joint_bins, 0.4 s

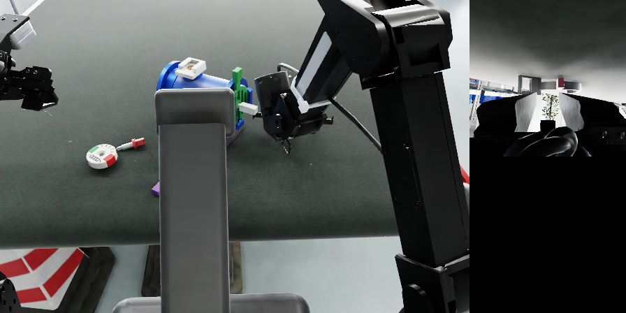R joints 20 127 63 27 39 18, 508 -182 34, 79 -38 -48, 37 92 -11, 30. L joints 16 72 58 -40 21 28, 329 281 211, 62 -20 -76, 31 95 1, 59. Camera -163 -18 507, 75 -2 -66, -3 -100 -1

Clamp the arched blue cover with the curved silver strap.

128 128 128 128 128 128 89 140 127 124 124 131 134 178
